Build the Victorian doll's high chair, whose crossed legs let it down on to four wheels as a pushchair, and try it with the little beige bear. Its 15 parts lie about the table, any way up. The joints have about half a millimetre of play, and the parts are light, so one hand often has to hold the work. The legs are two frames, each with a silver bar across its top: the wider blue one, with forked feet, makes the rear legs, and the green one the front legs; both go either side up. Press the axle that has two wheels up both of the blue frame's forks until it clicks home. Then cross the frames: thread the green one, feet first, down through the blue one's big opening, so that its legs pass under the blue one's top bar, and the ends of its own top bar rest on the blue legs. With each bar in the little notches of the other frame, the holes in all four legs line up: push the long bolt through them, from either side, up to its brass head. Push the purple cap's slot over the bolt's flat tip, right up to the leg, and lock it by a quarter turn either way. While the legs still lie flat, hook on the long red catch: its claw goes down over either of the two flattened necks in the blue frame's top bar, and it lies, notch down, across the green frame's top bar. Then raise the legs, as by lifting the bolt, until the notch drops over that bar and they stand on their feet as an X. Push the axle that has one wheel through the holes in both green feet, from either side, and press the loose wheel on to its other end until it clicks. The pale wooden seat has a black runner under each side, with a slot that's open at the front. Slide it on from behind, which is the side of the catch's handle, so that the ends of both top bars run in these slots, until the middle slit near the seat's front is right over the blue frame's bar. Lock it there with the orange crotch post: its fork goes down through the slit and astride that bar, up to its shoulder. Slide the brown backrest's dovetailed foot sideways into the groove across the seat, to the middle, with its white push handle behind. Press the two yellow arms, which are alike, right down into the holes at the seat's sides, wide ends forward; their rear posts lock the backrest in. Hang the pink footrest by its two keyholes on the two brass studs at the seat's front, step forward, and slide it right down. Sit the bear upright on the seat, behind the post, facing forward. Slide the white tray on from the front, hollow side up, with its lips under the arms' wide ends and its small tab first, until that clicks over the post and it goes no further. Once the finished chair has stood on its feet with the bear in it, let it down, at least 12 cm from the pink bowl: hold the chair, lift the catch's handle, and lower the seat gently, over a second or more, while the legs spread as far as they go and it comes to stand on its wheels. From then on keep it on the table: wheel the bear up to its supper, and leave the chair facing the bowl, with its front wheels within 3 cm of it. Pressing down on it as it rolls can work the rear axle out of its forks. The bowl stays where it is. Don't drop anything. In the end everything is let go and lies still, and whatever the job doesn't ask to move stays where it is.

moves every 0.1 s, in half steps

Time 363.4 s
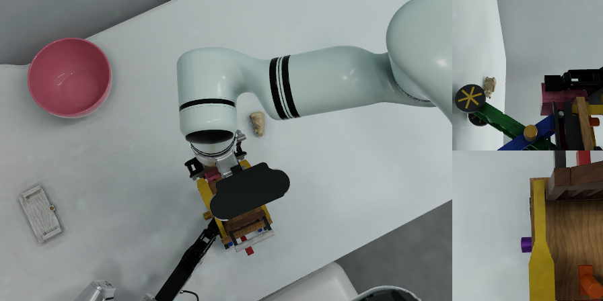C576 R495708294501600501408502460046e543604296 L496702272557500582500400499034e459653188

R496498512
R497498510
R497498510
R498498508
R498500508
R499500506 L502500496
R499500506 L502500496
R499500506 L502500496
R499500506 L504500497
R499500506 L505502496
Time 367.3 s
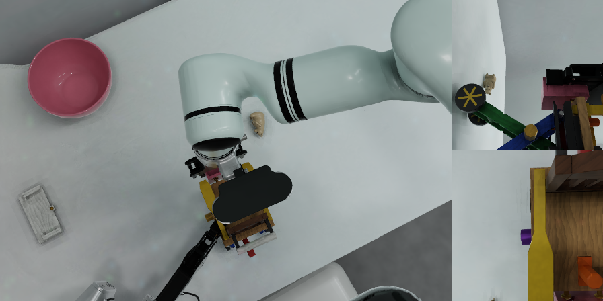C576 R496707294500600505408502460046e544604297 L497702271558500581500400499034e459653188

R505502485
R503502486 L496500503
R503502486 L496500503
R503502486 L496500503
R503502486 L496500503
R503502486 L496500503
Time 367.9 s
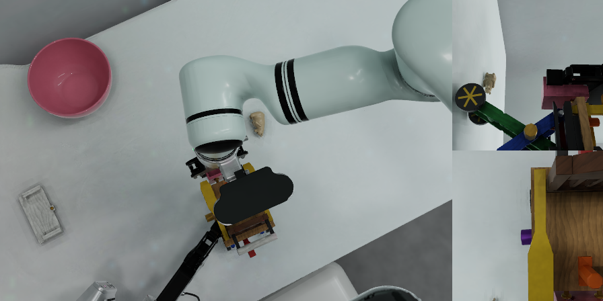C576 R496707294500600505408502460046e544603297 L498702271558500581500400499034e459653188

R503502486 L496500503
R503502486 L496500503
R503502486 L496500503
R503502486 L496500503
R503502486 L496500503
R503502486 L496500503
R503502486 L496500503
R502500492 L496500503
R501500498 L496500503
R501500498 L496500503
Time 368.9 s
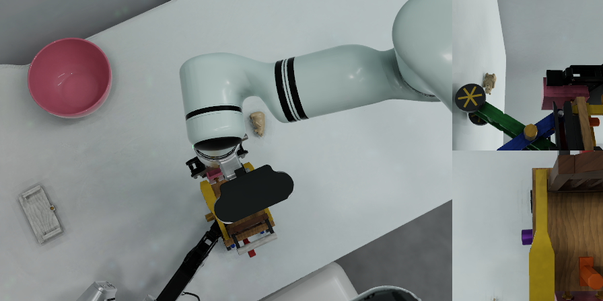C576 R496707294500600504409502459046e544604297 L497702271558500582500400499034e459653188

L496500503
hold
hold
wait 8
R498500504
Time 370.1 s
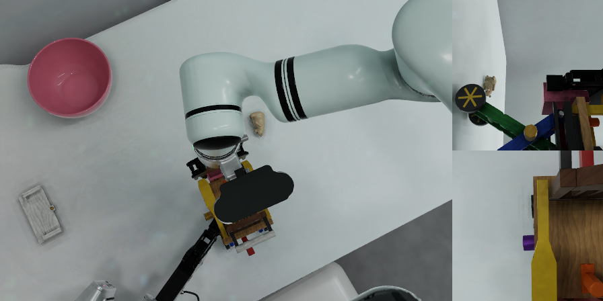C576 R496707294500600503409502460046e544604297 L497702272558500582500400500034e459653188

R496500507
R497500510
R495498509
R498498504
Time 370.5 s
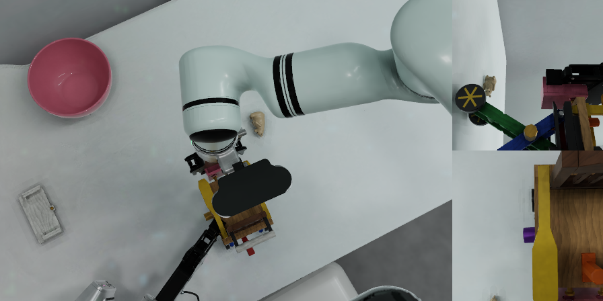C576 R495707296500600503409502459046e544604297 L497702272558500582500400500034e459653188

hold
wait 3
R498500499
hold
R498502499
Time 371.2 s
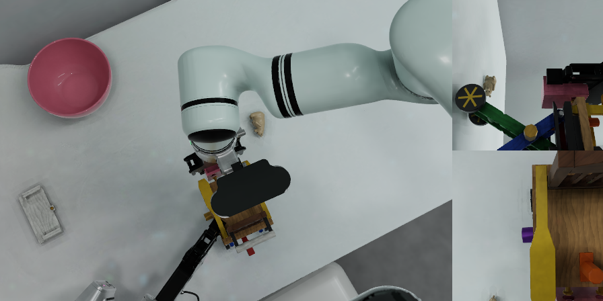C576 R495707296500600503409502460046e544604296 L497702272558500582500400500034e459653188

R498502499
R499502497
R500500496
R502500492
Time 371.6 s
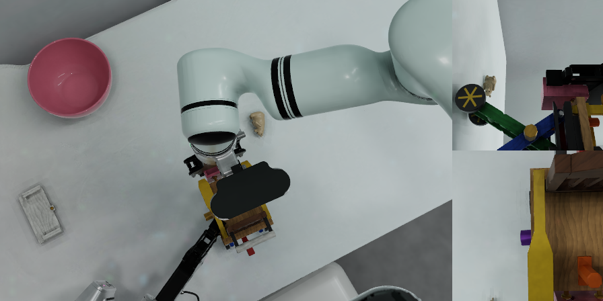C576 R495707295500600503408502460046e544604296 L497702272558500582500400500034e459653188

R502500492
R504500488
R505500487
R502502487
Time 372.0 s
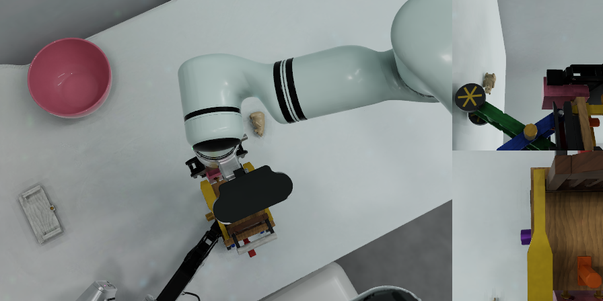C576 R496707294500600505409502460046e544603297 L498702271558500581500400499034e459653188

R501502489 L496500503
R501502489 L496500503
R501502489 L496500503
R501502489 L496500503
R501502489 L496500503
R500502491 L496500503
R500502491 L496500503
R500502491
R500502491
R500502491
R500502491
R502502492
R500500496
R500500500
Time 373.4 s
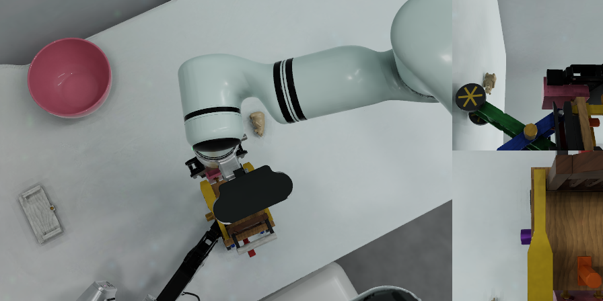C576 R496707294500600504409502459046e544604297 L497702271558500581500400499034e459653188

hold
hold
hold
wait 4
R499500502
